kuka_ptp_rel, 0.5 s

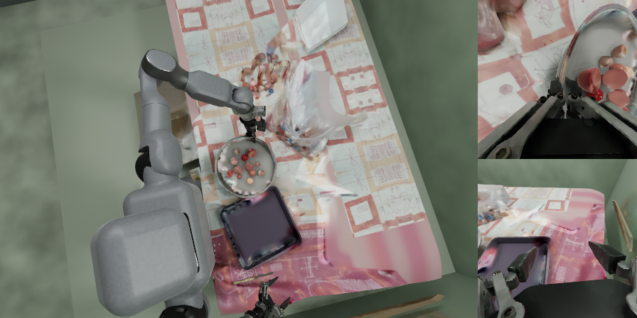R joints -131 59 71 136 38 -20 -17, 302 -330 254, 78 23 -58, 30 -95 2, 88. L joints 31 -12 32 -98 -76 42 19, 355 325 92, 14 -43 -89, -37 -86 36, 7. Camera 210 59 1336, 4 15 -99, 97 -23 0

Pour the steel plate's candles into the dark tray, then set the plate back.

L: PTP_REL {A1 -19.29, A2 -5.11, A3 19.18, A4 -5.18, A5 -13.99, A6 -0.01, A7 -18.05}
L: GRIP(0.0)
